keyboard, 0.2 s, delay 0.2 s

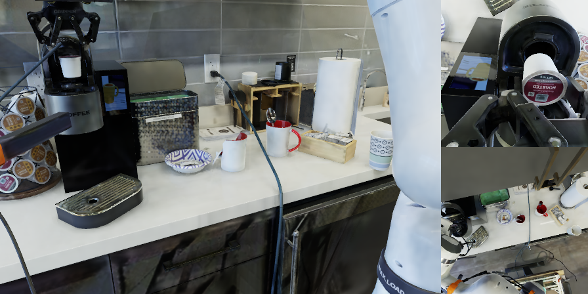R -340 78 762, -16 95 27, -86 0 -51, 50. Camera 451, 0 36 93, 100 0 0

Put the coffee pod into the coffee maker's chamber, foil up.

> a1 f2 x40
